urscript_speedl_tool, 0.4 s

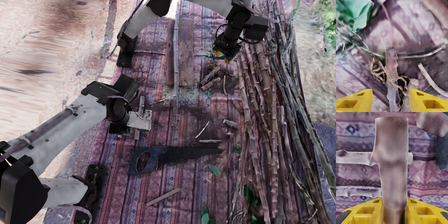R -152 635 183, 4 100 -4, -5 -3 -100, 18. L 240 629 498, 6 100 5, 69 0 -73, 35. Camera 729, 0 93 36, 100 0 0

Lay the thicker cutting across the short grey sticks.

speedl(in_tool([-0.021, -0.022, 0.039, -0.01, 0.01, 0.05]), a=5) # right
rq_move(252) # right
speedl(in_tool([-0.003, -0.001, -0.001, 0.02, -0.01, 0.00]), a=5) # left
rq_move(157) # left
